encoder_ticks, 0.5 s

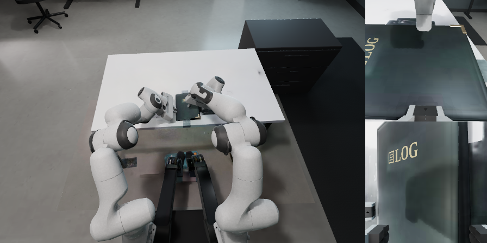R joints 5 40 3 -89 32 127 32, 698 -93 41, -1 46 -89, 1 -89 -46, 78. L joints 18 49 -34 -90 -28 135 150, 693 43 18, 0 -71 -71, -100 -1 0, 0. Camera -129 11 1101, 56 -1 -83, -3 -100 -1
2104,2498,2081,1040,2411,3489,2415,78,2255,2608,1661,1022,1724,3582,3755,0

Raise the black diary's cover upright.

2081,2498,2097,1033,2436,3482,2379,78,2254,2608,1661,1022,1724,3582,3755,0
